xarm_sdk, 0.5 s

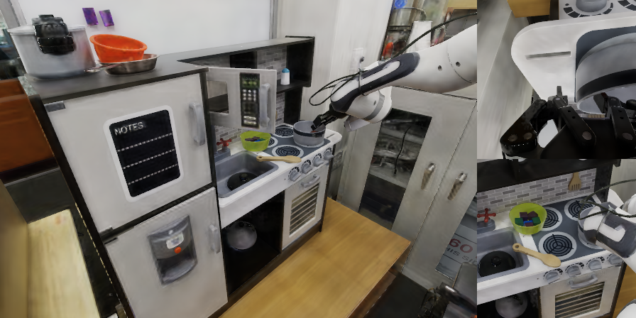R 758 -449 46, 66 -11 -75, 16 99 0, 50. Camera 234 444 468, 66 -57 -50, -67 -74 -4
arm.set_servo_cartesian([758.0, -449.3, 45.8, 180.0, 41.6, 170.6])
arm.set_gripper_position(481)

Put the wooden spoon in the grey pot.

arm.set_servo_cartesian([719.6, -423.1, 89.4, 180.2, 40.9, 172.3])
arm.set_gripper_position(485)
